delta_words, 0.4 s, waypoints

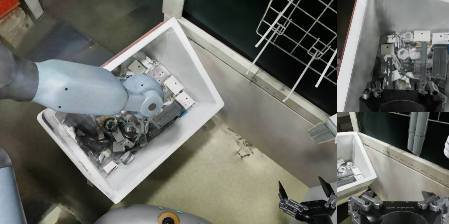R 334 944 82, -11 57 81, 99 2 11, 104. L -102 1039 354, -15 92 36, 67 36 -65, 54. Camera 1520, 0 96 26, 100 0 0

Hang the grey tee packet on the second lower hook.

L left 56 down 124 away 62 tipnear 3 ccw 4 tipleft 7 close 1
